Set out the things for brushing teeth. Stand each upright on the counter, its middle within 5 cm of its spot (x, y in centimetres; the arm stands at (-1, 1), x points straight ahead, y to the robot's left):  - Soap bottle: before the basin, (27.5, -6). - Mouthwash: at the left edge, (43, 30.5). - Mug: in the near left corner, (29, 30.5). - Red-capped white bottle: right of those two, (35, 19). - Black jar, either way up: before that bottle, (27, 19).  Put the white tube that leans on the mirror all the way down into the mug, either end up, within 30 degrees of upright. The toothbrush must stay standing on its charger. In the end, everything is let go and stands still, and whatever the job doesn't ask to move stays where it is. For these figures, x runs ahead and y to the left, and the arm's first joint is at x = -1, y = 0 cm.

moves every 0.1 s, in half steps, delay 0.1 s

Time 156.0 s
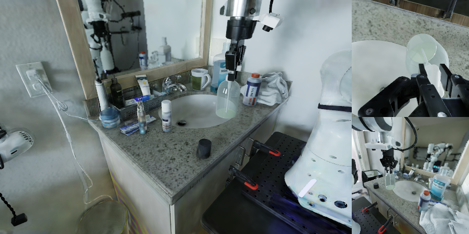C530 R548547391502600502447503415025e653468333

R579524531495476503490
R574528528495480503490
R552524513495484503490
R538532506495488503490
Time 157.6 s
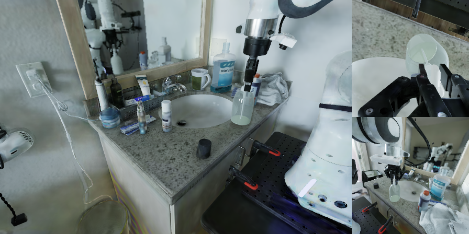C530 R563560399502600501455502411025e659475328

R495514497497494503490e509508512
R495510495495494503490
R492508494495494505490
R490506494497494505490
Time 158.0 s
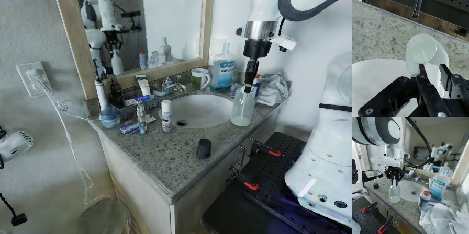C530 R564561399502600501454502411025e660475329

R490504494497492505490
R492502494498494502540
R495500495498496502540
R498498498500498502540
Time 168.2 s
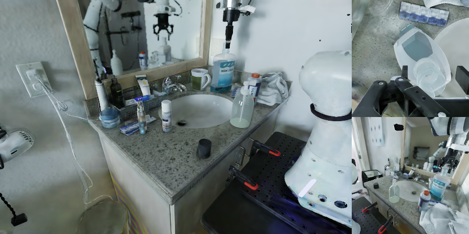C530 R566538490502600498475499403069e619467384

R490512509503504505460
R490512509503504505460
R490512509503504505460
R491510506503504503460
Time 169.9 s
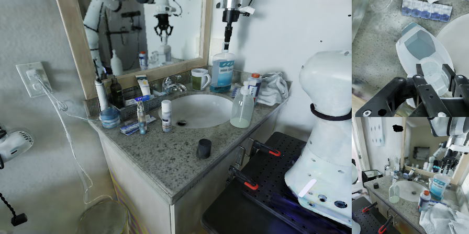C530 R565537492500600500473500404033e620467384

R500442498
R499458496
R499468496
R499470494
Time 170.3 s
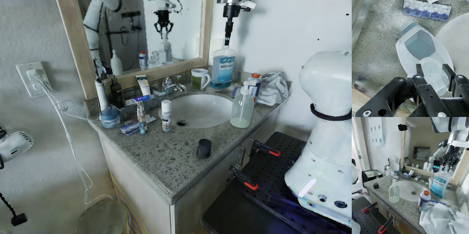C530 R565533492500600501473501404033e619467384

R497470495
R495472497
R495480497
R498488498
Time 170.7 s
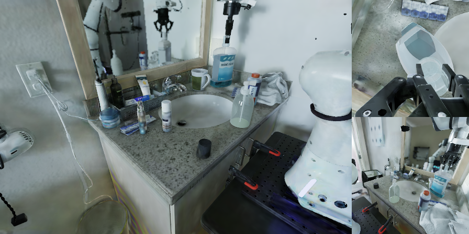C530 R565530492500600500472500404033e619467384

hold
R504502501
R504504501
R504504501
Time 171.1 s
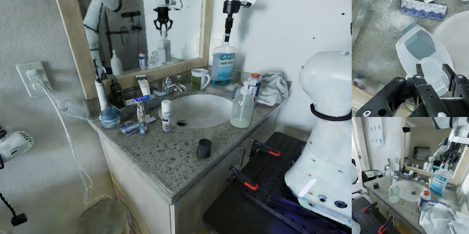C530 R564529491499600499473499404033e618467385

hold
hold
hold
hold
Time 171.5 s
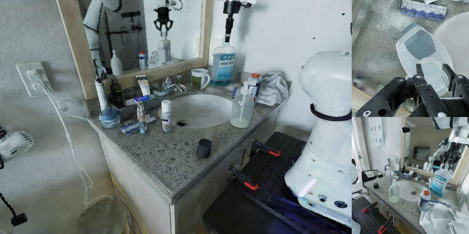C530 R564529491499600499473499404033e618467384

hold
R510496479502502500490
R517492457502504500490
R519486430502506498490
R517484412503506497490
R506486402505506495490
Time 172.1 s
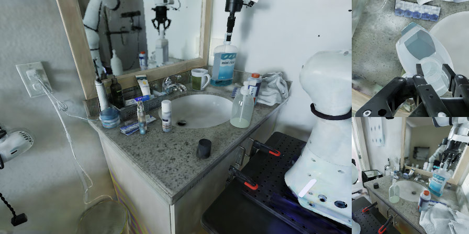C530 R565527486497600498472497404033e619464379

R499490398505506493490
R491496399504506491490
R486500405502508491490
R478502411503510493490
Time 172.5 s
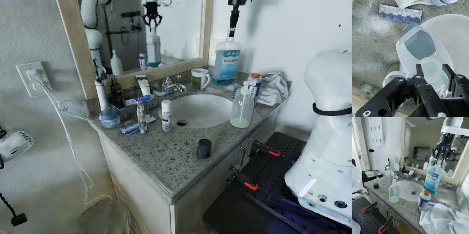C530 R564521471498600499471498404033e619457365

R472498412503514497490
R465492411502518502490
R465484410503522503490
R467480409503522503490
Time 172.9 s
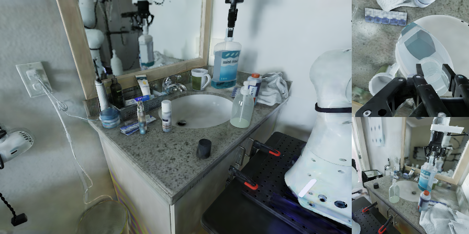C530 R558520459501600499467499406033e620454357

R468476407502522502490
R468476407502522502490
R468476407504522501490
R469476409504520501490
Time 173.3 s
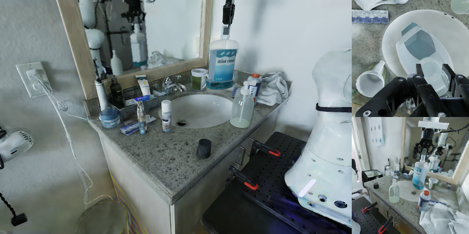C530 R550516447500600498459498409033e624455354

R469476409504518499490
R469476411504518499490
R467476411504518499490
R465476410504518499490
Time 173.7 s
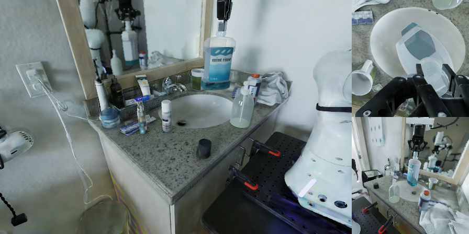C530 R541512433500600499453499412033e627455351

R465476410502518502490
R465476410502518502490
R465478410502518502490
R465478411502518500490
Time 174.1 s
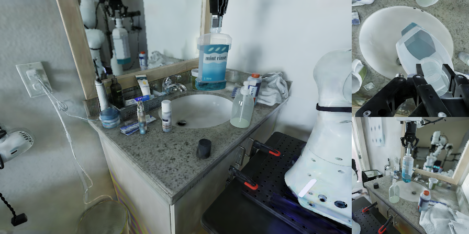C530 R533508421500600499448499414033e628455349

R465478411502518500490e506498472
R464478412502518500490
R464478414502518500490
R464482416502520498490
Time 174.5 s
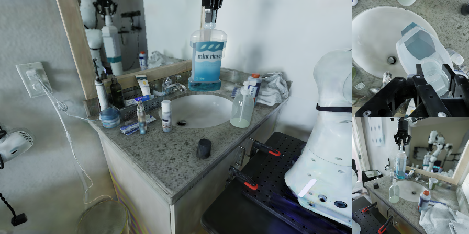C530 R526505410499600499445498417033e627454347

R463484420503520497490
R459486421503520497490
R456486422503522497490
R454488422503522495490
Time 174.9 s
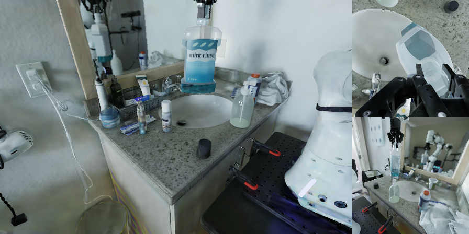C530 R519502397498600499440498420033e625453345

R450486425503524497490
R446488426503524497490
R445488428503526497490
R441494429503524497490
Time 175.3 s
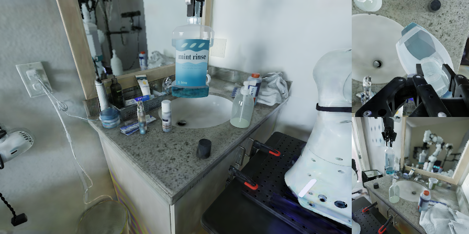C530 R510501385499600499434498425033e621452344

R437496432503524497490
R434504435503520497490
R430508438504518499490
R426518443504518499490
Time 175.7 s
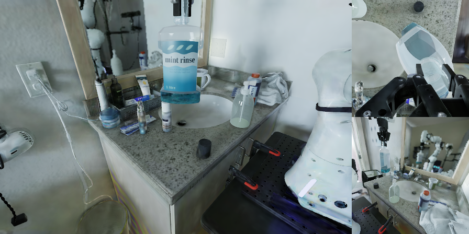C530 R501501374500600498429499430033e615451343

R424524447504518501490
R424534456504518501490
R426542462504518501490
R428552471502518500490
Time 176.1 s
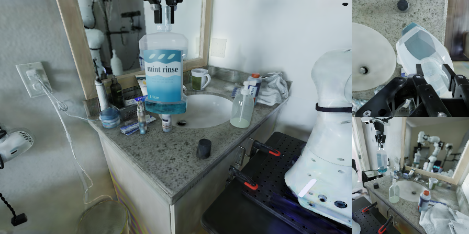C530 R489506365500600499426499433033e606450342

R432560479502518500490
R436568488502520500490
R441572493504520501490
R448576497504520501490
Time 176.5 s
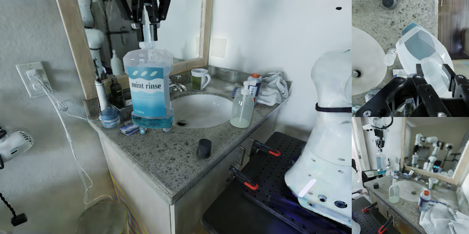C530 R480515362500600498423499437033e598449341

R458578497504516501490
R477558497502514502490
R489554496502512502490
R497548497500510502490
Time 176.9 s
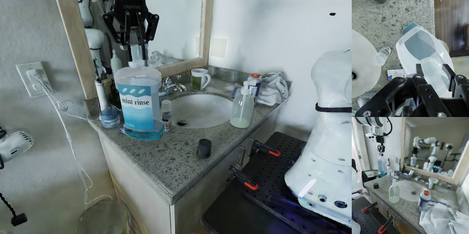C530 R473525362501600499420500440033e591450341

R502546498500508502490
R506536499500508502490
R508534500502508502490
R508530500502508502490
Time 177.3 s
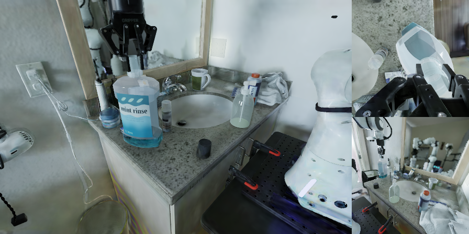C530 R471531361501600499420500440033e589450341

R510528500502508502490
R510526500500508502490
R510524500500508502490
R510524500500508502490
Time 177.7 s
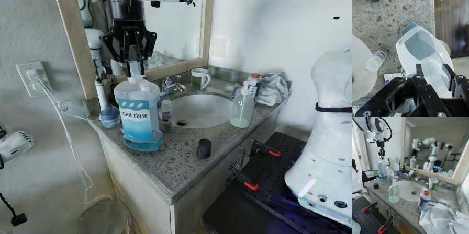C530 R471534361501600499420500440033e588450341

R511526502502508502490
R511524502502508502490
R511518502502508502490
R511512502503508503490
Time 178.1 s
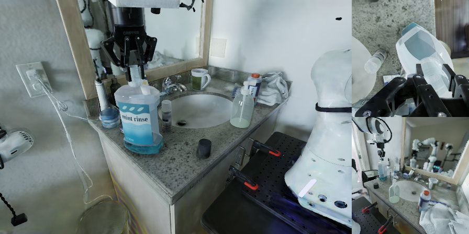C530 R471537361501600499420501440033e588450341

R511508502503508503490
R511506502502508502490
R513502503502506502490
R513498503
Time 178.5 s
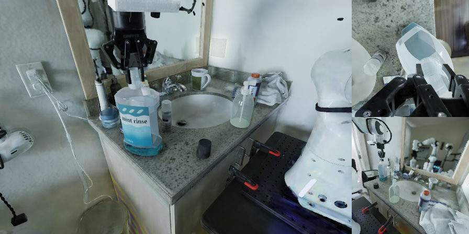C530 R471539361501600499418500443033e588450341

R511496504502502502534
R509496504502500502534
R505498503502500500534
R503502503500500500526
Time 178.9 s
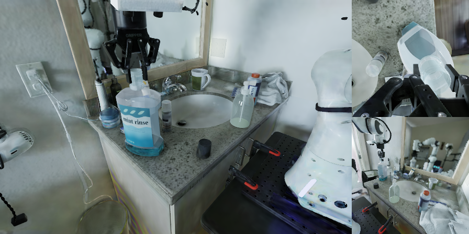C530 R472538361499600500418499443045e590450341

R500508502500500498518
R498510502500500498509
R498508500
R496506501
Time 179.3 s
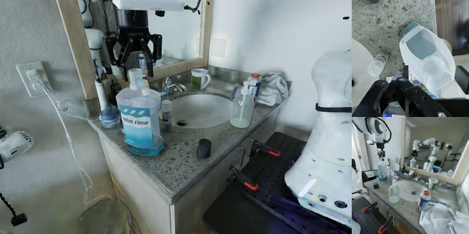C530 R473538361500600500417500444067e591450341

R494504501
R494502501
R494502501
R494500501
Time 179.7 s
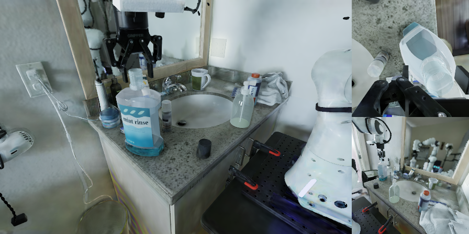C530 R473538361500600500417500444067e590450341

R496498501
R496496501
R496496501
R496496501
hold
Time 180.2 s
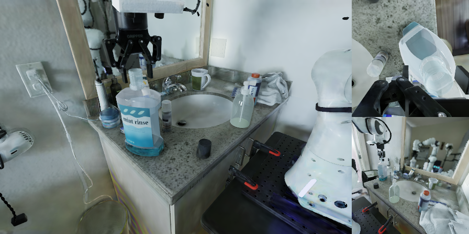C530 R473538361500600500417500444067e590450341

hold
hold
hold
hold
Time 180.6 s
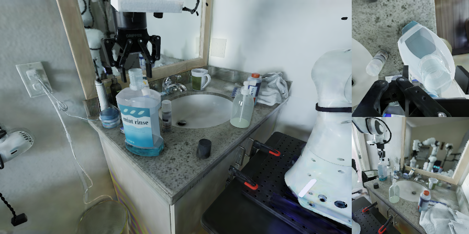C530 R472538361499600500417500444067e590450341

hold
R504478499
R504456499
R504430501
R507414503
R518422525
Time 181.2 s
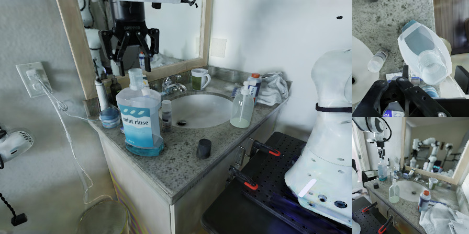C530 R471533362500600500417500444067e590450341

R529436547
R538462569500496498474
R543484582502494498474
R546500586503492495477
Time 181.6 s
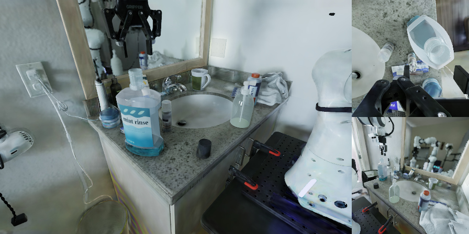C530 R474524369499600500417499444060e592450342

R546510584503492495486
R545518582503492495495
R545522580503492497500
R547528580503492497500
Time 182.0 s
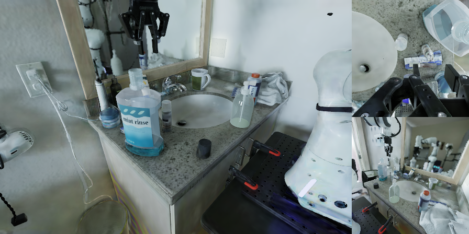C530 R479524382501600501418501442041e592450343

R545530580503492497500
R541532581502494500500
R537532582504494499500
R536532584504492501500
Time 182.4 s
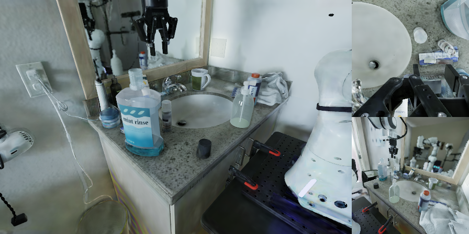C530 R486528397503600501419503441041e593450345

R534532585504492501500
R534532585504492501500
R534532585504492499500
R534532585504492499500
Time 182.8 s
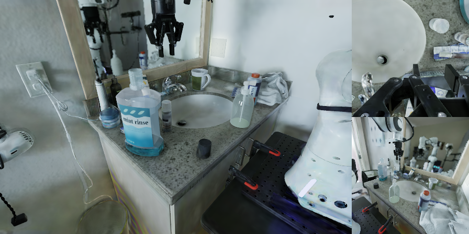C530 R492531410504600502420504440041e592450347

R532532585504492499500
R530530586504494499500
R528528586504494499500
R526526588504494499500
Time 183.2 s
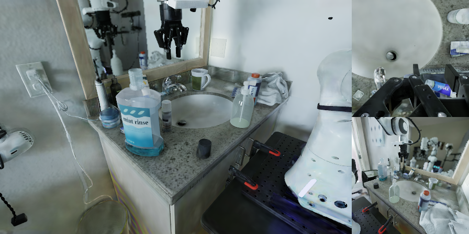C530 R497535421505600502421505438041e590451348

R524526589504492501500
R524526589504492501500
R522526587502494502500
R522524587502494502500
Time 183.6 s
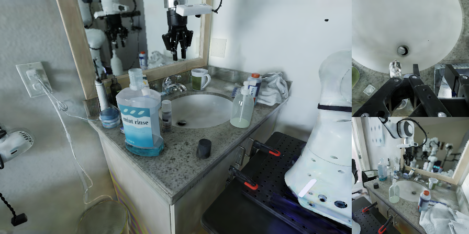C530 R503539434506600504423507437041e586452351

R520524588502494502500
R520524590502494500500
R520524590502494500500
R521526592502494500500
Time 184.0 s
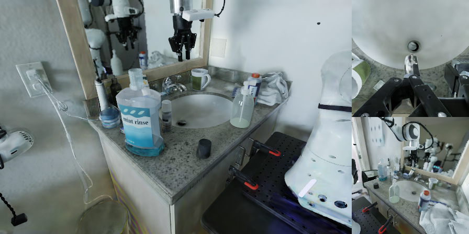C530 R508542446507600505424508435041e581453354

R519526592502494502500
R519526594504494501500
R521524594504494501500
R521524594504494499500e463528545
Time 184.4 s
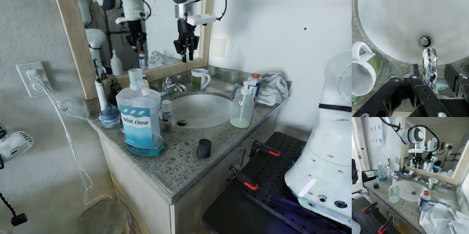C530 R513546459508600505425509434041e575456358

R521524594502494500500e466530549
R519524594502494502500
R519524594502494502500
R517528593504492499500
